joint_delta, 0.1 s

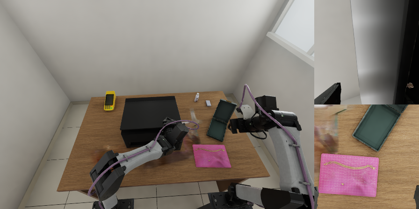R joints -13 74 90 -79 -5 -12, 272 -355 302, 45 0 -89, 1 -100 1, 90. L joints -57 102 75 -10 -52 62, 364 -3 239, 93 2 -36, -36 3 -93, 49. Camera -80 76 898, 67 -3 -74, -6 -100 -1

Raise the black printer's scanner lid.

L503493486528509512499
